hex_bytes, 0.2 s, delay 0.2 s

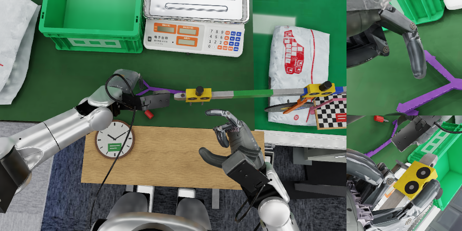R 69 560 85, -98 10 18, 18 -1 98, 65, tips 76 114 123, 70 163 133, 26 100 80, 22 99 84, 8 124 87. L -105 845 246, 16 99 -2, -14 1 -99, 33, tips 41 -130 117, 23 -141 147, -11 -109 87, -17 -112 85, -26 -133 88. Camera 908, 0 98 20, 100 0 0

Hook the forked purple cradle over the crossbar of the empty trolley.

8008008008008008005388008008008008008008008008008008008008008008007FC82983C7E577B81EA68800800800800800800800800800800800800800800800
